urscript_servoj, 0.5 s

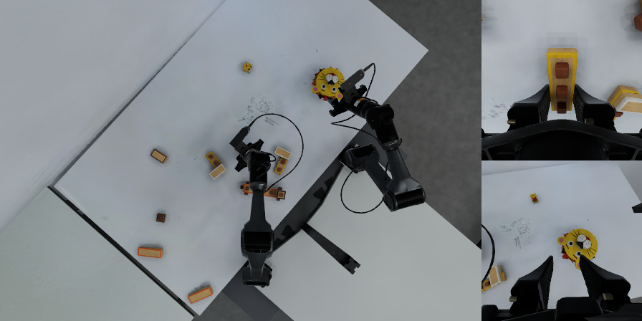R joints -34 49 -41 20 51 -30, 222 -374 170, 57 -10 -82, -17 -99 0, 47. L joints -51 119 -92 17 57 -59, 330 -18 36, 25 1 -97, -2 100 0, 31. Camera 284 52 1340, 3 -3 -100, -75 -66 0
servoj([-0.5951, 0.8531, -0.7196, 0.3437, 0.8931, -0.5253]) # right
rq_move(134) # right
servoj([-0.8982, 2.0804, -1.6014, 0.2932, 1.0028, -1.0212]) # left
rq_move(176) # left

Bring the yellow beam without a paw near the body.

rq_move(131) # right
servoj([-0.9079, 2.1058, -1.5728, 0.3046, 0.9582, -1.0414]) # left
rq_move(255) # left
